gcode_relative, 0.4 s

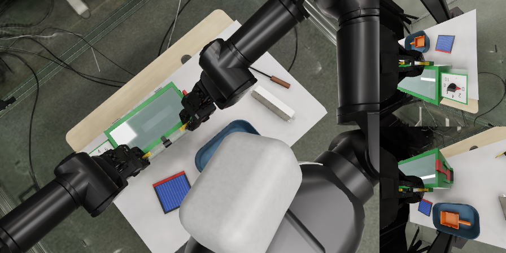R 312 -84 195, 1 31 -95, -100 5 1, 8. L 320 79 195, -2 -32 -95, 100 -5 0, 8. Camera 153 42 1222, 14 -12 -98, -66 -75 0

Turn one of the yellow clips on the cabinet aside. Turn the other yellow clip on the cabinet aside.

T1 G91 G1 X-0.8 Y0.1 Z0.5 A0.0 B-0.2 C-0.1 S29.7
T2 G91 G1 X-0.4 Y-0.2 Z-0.3 A0.3 B-0.1 C0.5 S30.1
